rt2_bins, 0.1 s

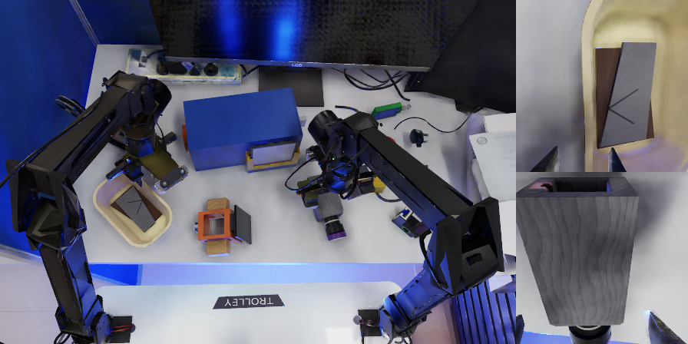R 249 -191 67, -17 -4 -98, 22 -97 0, 80. L 305 218 74, -32 11 -94, -67 67 31, 32. Camera 7 -2 856, 37 -3 -93, -2 -100 3

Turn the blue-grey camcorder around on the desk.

0 127 128 124 128 128 128 26 127 129 124 129 129 129 162
